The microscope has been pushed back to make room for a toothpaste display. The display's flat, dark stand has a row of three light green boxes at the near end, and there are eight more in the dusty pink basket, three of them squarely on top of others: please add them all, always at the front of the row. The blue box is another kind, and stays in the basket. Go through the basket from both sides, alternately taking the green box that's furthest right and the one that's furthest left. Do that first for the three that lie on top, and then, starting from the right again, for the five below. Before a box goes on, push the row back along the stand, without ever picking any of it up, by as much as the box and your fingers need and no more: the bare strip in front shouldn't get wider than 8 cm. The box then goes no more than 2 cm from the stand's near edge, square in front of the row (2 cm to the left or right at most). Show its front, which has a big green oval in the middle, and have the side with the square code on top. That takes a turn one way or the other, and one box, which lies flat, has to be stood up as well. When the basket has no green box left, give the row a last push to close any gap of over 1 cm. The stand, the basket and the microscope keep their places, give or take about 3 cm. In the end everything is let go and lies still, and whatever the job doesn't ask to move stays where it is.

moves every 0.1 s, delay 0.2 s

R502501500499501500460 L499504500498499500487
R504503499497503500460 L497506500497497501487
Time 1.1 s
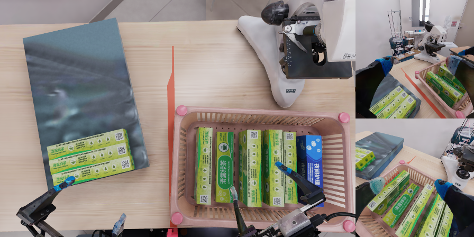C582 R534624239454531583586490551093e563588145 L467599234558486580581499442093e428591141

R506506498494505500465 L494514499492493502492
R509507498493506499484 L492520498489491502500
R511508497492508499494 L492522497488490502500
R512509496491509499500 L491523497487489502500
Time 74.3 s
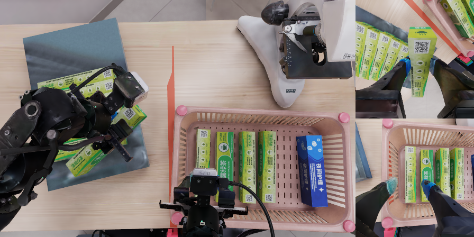C582 R512643237511581558599490495045e535609161 L470625263520598505563492423027e426577218

R503513494497501502500 L485513480497509506490e489497493
R501515495498501503500 L484516476497513507490e489497491
R502518493497501503500 L481521473498516509490
R502517494497500502500 L484522477499514508490
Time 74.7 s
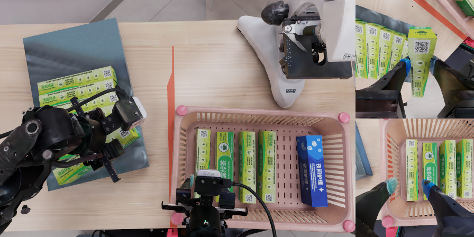C582 R512647235507583555600496494045e535608159 L465629254513599498550492414027e422577215

R503512496 L490518482499510506490
R503508497 L492517487500508505490
R502506498 L494516490501507504490
R502505498 L494515491500506504490
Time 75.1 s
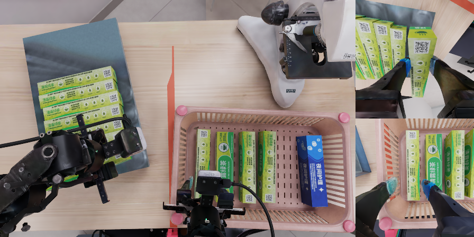C582 R512652234504585553600499494045e536608158 L460636246503600495534495406027e419578212

R502505498 L494513491500505504490
R502504498 L495511494500504504490
R502504498 L496508495500503503490
R502504499 L496508497500503502490
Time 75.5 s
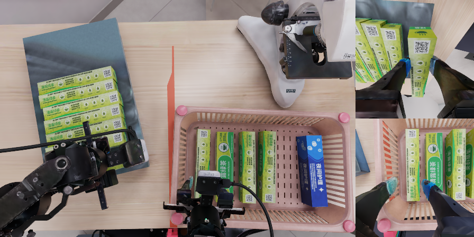C582 R512653234504585553600499494045e536608158 L459641243499600496527497404027e419580210

R502505499499501501500 L497508497501503502490e501509495
R502505499 L497509496501503503490e502510495
R502505499 L498508495500503502490
R501504499 L500505498
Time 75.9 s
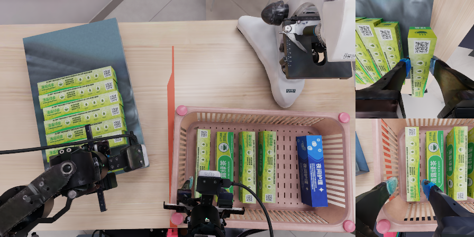C582 R512654234504585553600500493045e536607158 L457644242496600497524498403027e419581209

R501502498 L500503500
R501501499 L499502500
R502501499 L498502500
R502501499 L498502500
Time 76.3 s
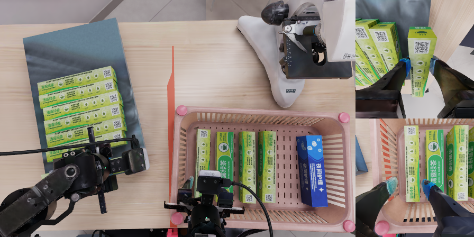C582 R512655233504585553600500493045e536607158 L457645241495600497522498402027e419582209

L498502500
hold
hold
hold
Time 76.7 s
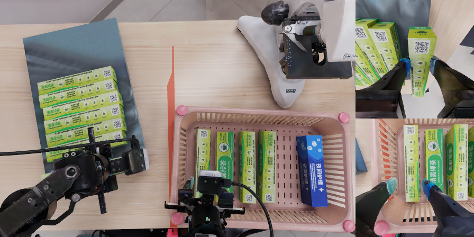C582 R513655233504585552600499493045e536607158 L457645241495600497521498402027e419583209

hold
R501507499500499500500 L501504501500499501490
R501514497 L501507503501498501490
R502523495499498499500 L502512503
R503527496 L501517502
R503527497 L501517500
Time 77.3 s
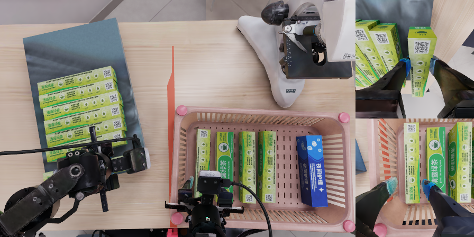C582 R512659233503585553600500494045e536607157 L458647242494600498521500402027e420584209

R502524499 L500514499
R501517501 L500509499e504510496
R500511502 L499507499e503510495
R500505503500500500460e503502506 L501503499500498500515
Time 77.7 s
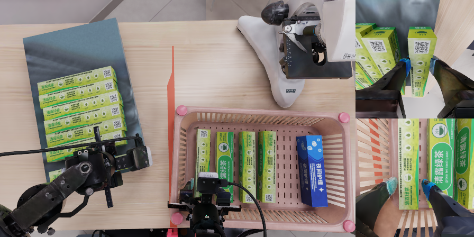C582 R514669231503585552600499496045e536608158 L458653242494600499522500403027e422586209

R499501503500500500460e504502505 L501501500500499500515
R500499503501499499469 L501499501500499500512
R500499503500499499473
R500499503500500500474
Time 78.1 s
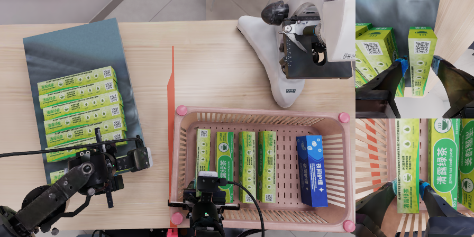C582 R513671231503586551600500495028e536608159 L458654242493600498522500403039e422588208

R500499503501500500474
hold
R500492501 L500490501
R500485501 L501481500
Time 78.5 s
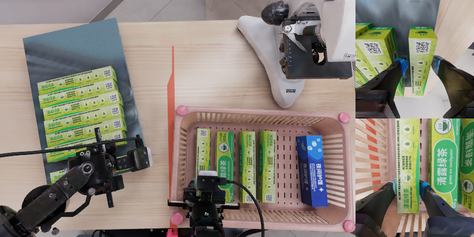C582 R513671232503586551600500495027e536608159 L457654242493600498523500403040e422588208

R499470503 L501473501502499499500
R499461503 L498471501504497499500
R498457506 L497482498506493498500
R499459507 L498494496507490497500
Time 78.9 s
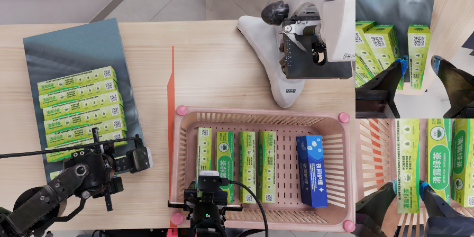C582 R514664232504586550600499495027e537608159 L458647241494600498525499403040e421586208

R498463507 L497501494506490497500
R499466508e494502504 L497503490506488497540
R499469508e492502504 L496502490508486496540
R498481505 L497502488508485495526
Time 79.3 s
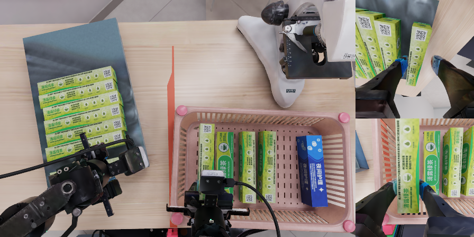C582 R514650233504586550600498496027e539608159 L458644241497600507538507408046e417585204

R500491505 L496502488508485496507
R500497502 L497502488508485496500
R500498502 L497502488508485495500
R500498502 L497502488508485495500
